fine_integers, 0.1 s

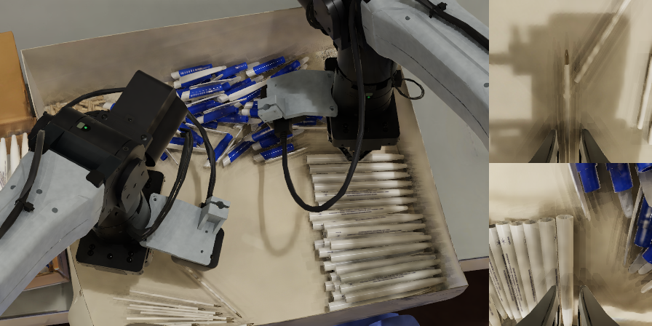R 365 -197 22, -27 4 -96, 95 -17 -27, 16. L 313 52 9, -9 -2 -100, -92 38 7, 17. Camera 122 -28 856, 29 -6 -96, -20 -98 0
36534,-19660,2193,-22452,-18776,2694,1588,31312,5221,902,17057,-25378,-523,1729

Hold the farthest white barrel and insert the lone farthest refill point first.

36338,-19763,2074,-22424,-18700,2872,1492,31209,4532,103,17024,-25458,-406,1677
